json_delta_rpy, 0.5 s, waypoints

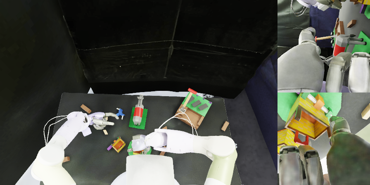R 329 27 72, -1 1 -100, -25 -97 -1, 66, tips -50 -64 199, -47 -141 197, -18 -81 94, 4 -77 91, 19 -89 78. L 473 170 164, -42 -90 -10, 63 -21 -75, 83, tips -57 56 197, -56 153 196, -19 77 97, 5 76 97, 19 85 80. Camera 75 38 1285, 47 -2 -88, -2 -100 1

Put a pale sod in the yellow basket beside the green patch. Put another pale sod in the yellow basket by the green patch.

{"right": {"position": {"x": -0.1, "y": -0.4, "z": 14.7}, "grip": 0.73, "thumb": {"thumb_x": 0.1, "thumb_y": -0.3, "thumb_z": 0.0}, "index": {"index_x": 0.1, "index_y": 0.3, "index_z": 0.0}}, "left": {"position": {"x": -0.1, "y": -0.1, "z": -0.1}, "grip": 0.90, "thumb": {"thumb_x": 0.0, "thumb_y": 0.1, "thumb_z": 0.0}, "index": {"index_x": 0.1, "index_y": -0.3, "index_z": 0.1}}}
